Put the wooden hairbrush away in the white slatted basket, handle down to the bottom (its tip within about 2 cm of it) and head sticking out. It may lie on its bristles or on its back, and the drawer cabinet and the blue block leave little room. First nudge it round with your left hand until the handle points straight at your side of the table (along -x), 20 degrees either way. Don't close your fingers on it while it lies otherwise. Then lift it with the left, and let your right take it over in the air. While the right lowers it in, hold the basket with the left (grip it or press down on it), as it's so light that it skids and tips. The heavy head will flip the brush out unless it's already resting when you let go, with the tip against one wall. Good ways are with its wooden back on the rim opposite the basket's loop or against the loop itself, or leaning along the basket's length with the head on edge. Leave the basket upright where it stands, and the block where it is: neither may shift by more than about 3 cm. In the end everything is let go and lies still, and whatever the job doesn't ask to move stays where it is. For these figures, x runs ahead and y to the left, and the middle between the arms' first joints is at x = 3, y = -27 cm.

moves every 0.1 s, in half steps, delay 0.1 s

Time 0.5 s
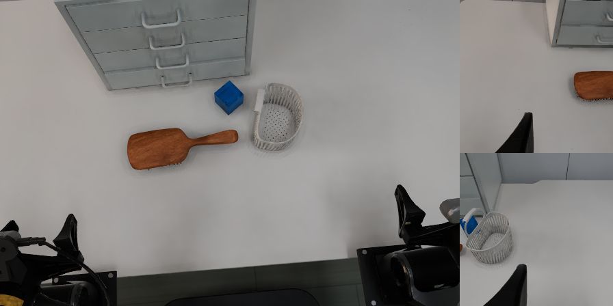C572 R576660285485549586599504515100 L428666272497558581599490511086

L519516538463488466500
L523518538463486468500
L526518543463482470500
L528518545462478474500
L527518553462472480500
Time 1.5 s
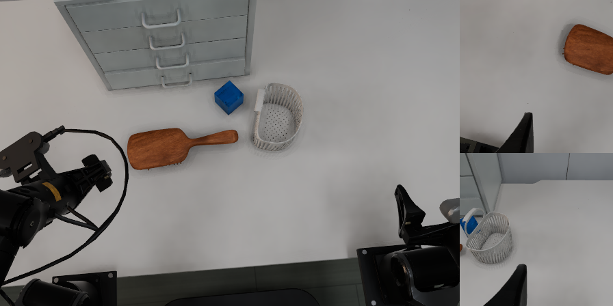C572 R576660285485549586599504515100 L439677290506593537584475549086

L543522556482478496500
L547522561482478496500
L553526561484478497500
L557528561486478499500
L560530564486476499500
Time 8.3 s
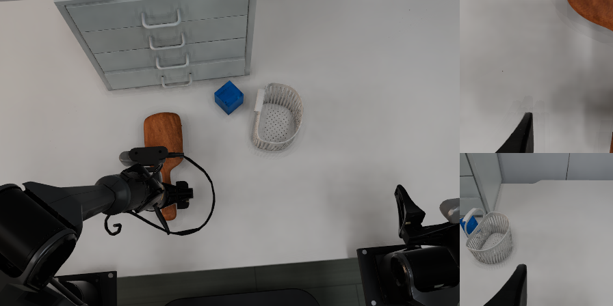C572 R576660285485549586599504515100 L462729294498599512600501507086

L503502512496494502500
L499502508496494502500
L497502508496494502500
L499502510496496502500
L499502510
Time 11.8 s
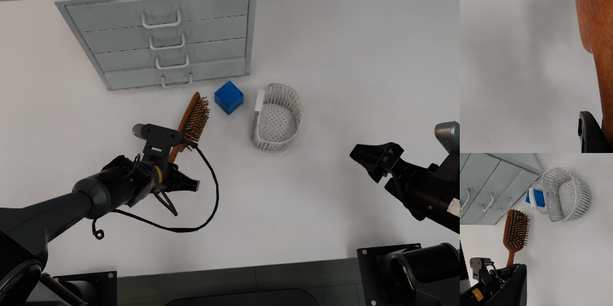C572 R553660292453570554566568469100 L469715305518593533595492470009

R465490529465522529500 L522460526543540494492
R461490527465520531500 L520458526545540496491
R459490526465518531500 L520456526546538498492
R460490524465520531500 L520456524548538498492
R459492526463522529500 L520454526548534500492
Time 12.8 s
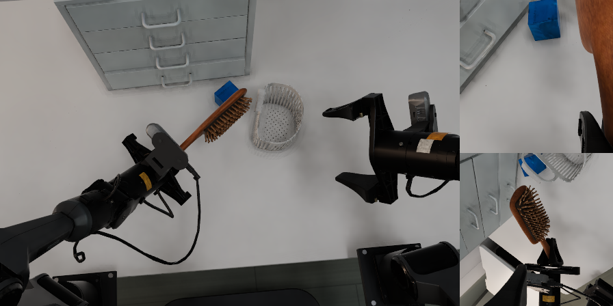C572 R539659300439572532524555420100 L474704312539569561567524430009

R461498529460522524500 L507448529551522511492
R461498531460522522500 L505450529551520513491
R461498531460522522500 L503454528551518515492
R461500531458524522500 L501456528551516515492
R461502529458524522500 L497456528551514517491
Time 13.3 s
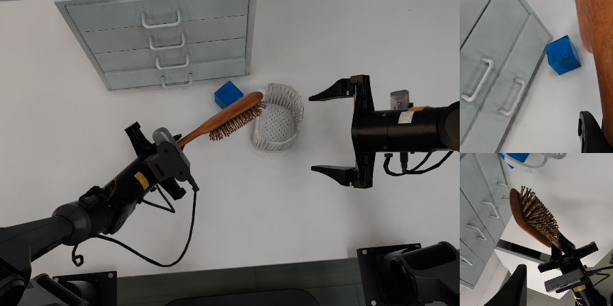C572 R532661305432570521503532405100 L475698317544553573551552432009

R459504528458524520500 L498456526551512519492
R461504531458524520500 L496456524548510521491
R461504533458524518500 L494456524548508521492
R461506533456524518500 L494460520541506516491
R463506531458522516500 L495466516533504511492
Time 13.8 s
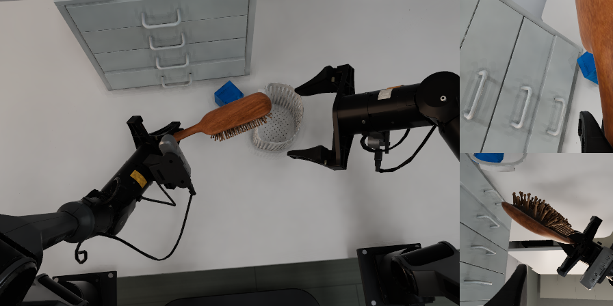C572 R525663311426567512484501401100 L475692321544537582534578447009

R474504524471516513500 L495472508522502504492
R476504520475514512500 L498478504514500499491
R478504518477512510500 L498482502508500497492
R478504520477512508500 L500484502507500495491
R480502518479510508500 L500484500507500495492
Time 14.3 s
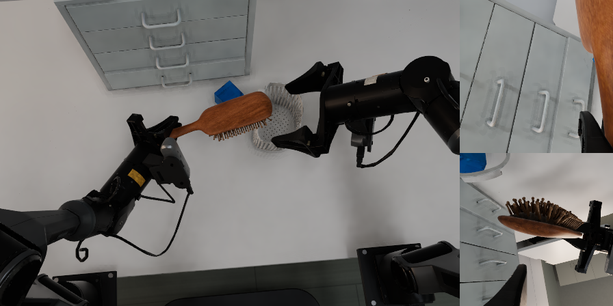C572 R520665314423563508474480406100 L474690323543531584528585454009

R480502516481510508500 L502484500507500495492
R481502514481510508500 L502486500505500494491
R483504514481510506500 L502490500
R485502513488508505500 L502494498
R489498509492504503500 L502496498
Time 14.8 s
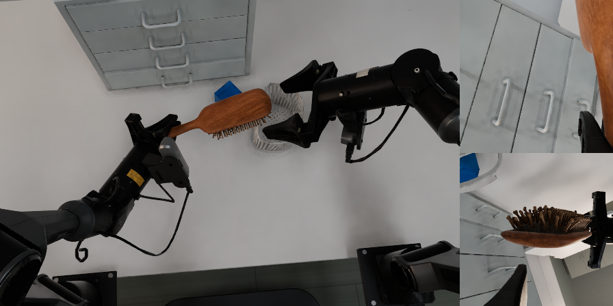C572 R518666317421561506468468411100 L474689323543529585529585456009

R491496507496502504500 L502496498
R493496505
R494498503
R494498503
R496498502
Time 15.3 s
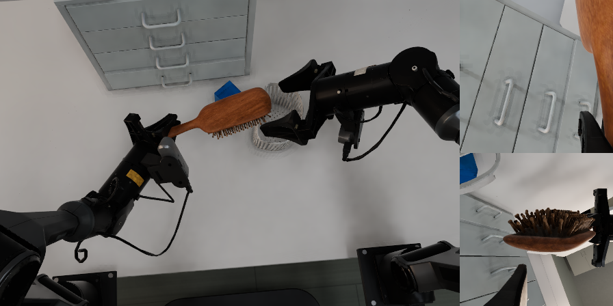C572 R517666318421561506467465412100 L474688323543528586530585457009

R496498502
hold
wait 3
R508494479506496501500
R514488459514490503500
R522482436522484504500 L496502496498500498491
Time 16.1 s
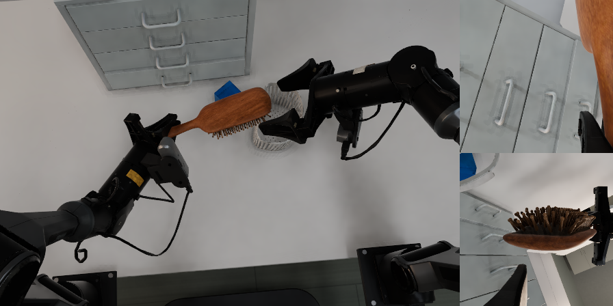C572 R517666318420560506468466412100 L474688323544528586530585457009

R527476420528480505500 L495502493497502494491
R532476419530480505500 L493502489497504494491
R528480416530480505500 L492500481493506487491
R524482412532480507500 L488498473492508483491
R518486417530482507500 L489498471490508481491
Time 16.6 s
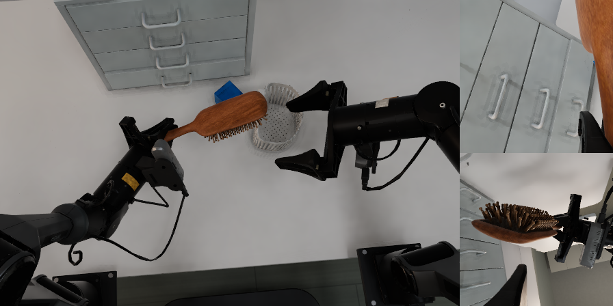C572 R521661303417556506480482404100 L472689320546529584534582453009

R514488415530482505500 L493496467488510479491
R510490413530480505500 L497498464486512477491
R507492418528480505500 L499498464488512479491
R505496428524482504500 L504498458484514476492
R503498440520486502500 L508496455482516474491
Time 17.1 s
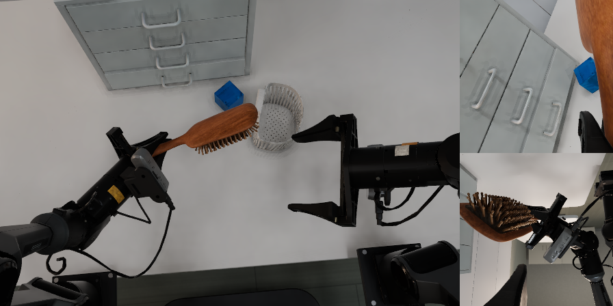C572 R523658287414551507492501400100 L470689313555530578542571443009

R504500460554468499500 L517496451478520474492
R504502480591450494500 L523494448478522474491
R505506492617436491500 L529492450478526476491
R502506496627432492500 L530492453478528478492
R504508496629430490500 L532492455476530480492
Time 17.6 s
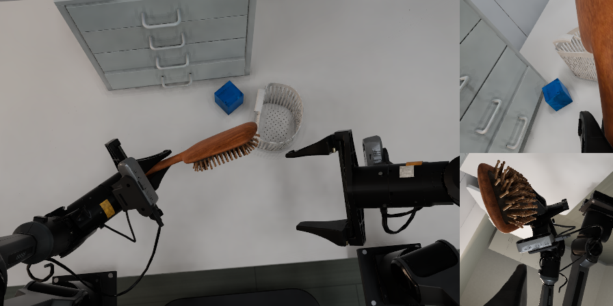C572 R523657282413549506521547414100 L473688304570531565544553428009

R504508496631430490500 L534490459478532482491
R504506496631430490500 L535486465479532486491
R504506496625432491500 L533486471481532488491
R504506496591450492500 L522490480487524493491
R504508496585456494500 L518492484488522495491
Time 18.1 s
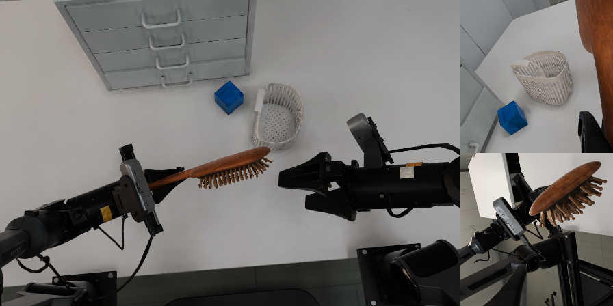C572 R523657282413549506549587495100 L479687296584532544532536412009

R504508496581458493500 L514494483488520497491
R504506496583456494500 L513496485488522499491
R502504496557470495500 L509498491490516499491
R504504496563466496500 L509500491490516501491
R504504498577460495500 L507502489488518503491
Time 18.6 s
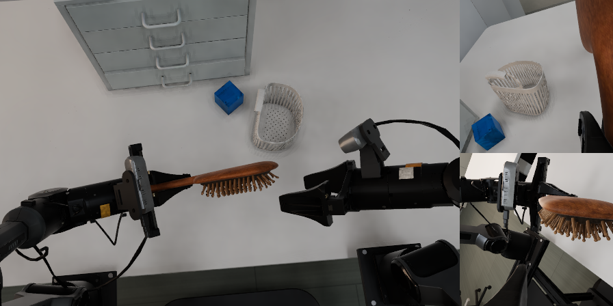C572 R523657282413549505545575549100 L482686292589534530521529407009

R504504498583456494500 L507502489488518503491
R504506498597448493500 L505502488488516503491
R504506498611440492500 L505502490490514503491
R504504498625434491500 L502502496494510501491
R504504496629432492500 L502502500496506500491
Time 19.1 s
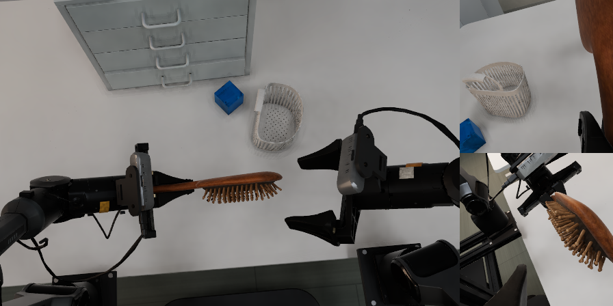C572 R523657282413549505520526594100 L483686290591538518510522403009

R504506496589454494500
R504506498547476496500
R504504498516492497500 L502500504
R504504498506498499500
R504504498
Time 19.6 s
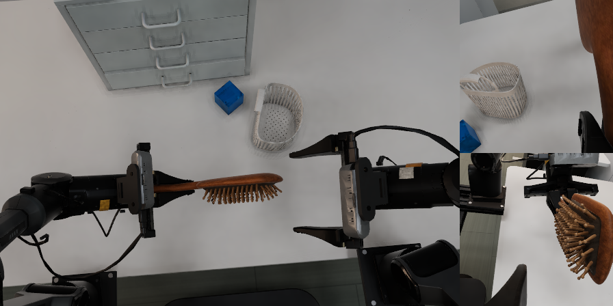C572 R523657281413549505495481598100 L483686290591538516509520403009

R504504498
R504504498
R502504498
R502504498
hold
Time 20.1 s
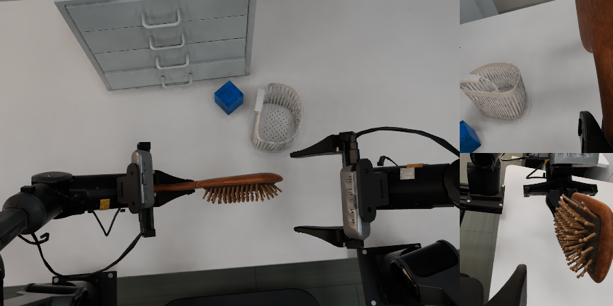C572 R523657281413549506495480598100 L483686290591538516508521402009

hold
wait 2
R488506501
R478510502
R453522506500500496500
R434530516
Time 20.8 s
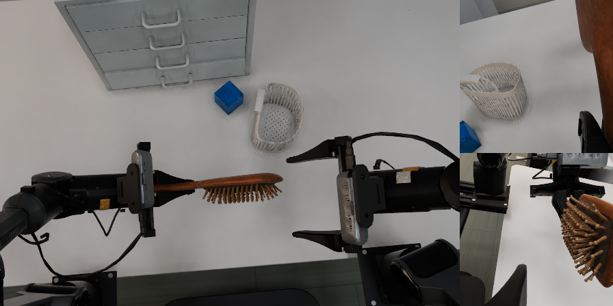C572 R521658279413549504492478597100 L483686290591538516508521403009

R448526519498506496500
R446528519496506496500
R438530518496504496500
R443526511
R456514518500506500500
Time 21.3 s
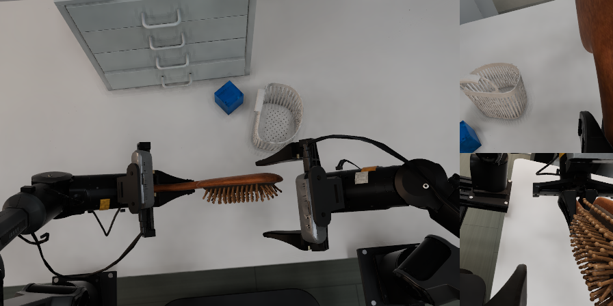C572 R510665280415553502489480597100 L483686290591538516508521403009

R472502516500506502460
R483494512502504502460
R487494511502504502460
R489492509500502502460
R489496505500500500460
